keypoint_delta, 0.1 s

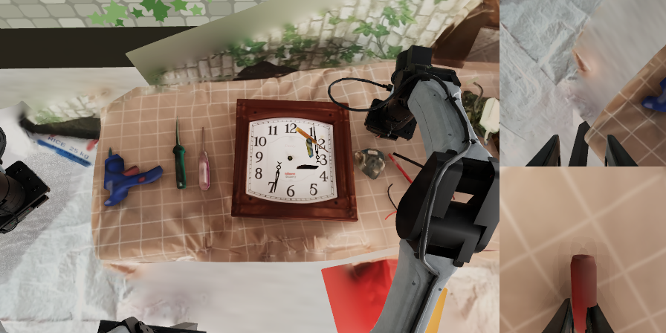R 316 684 381, 7 98 16, 92 0 -40, 11. L -385 536 151, -25 96 10, 65 9 76, 31. Camera 702, 0 92 39, 100 0 0

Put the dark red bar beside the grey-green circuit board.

R500500500511500495490500505 L501498498502499505497498498
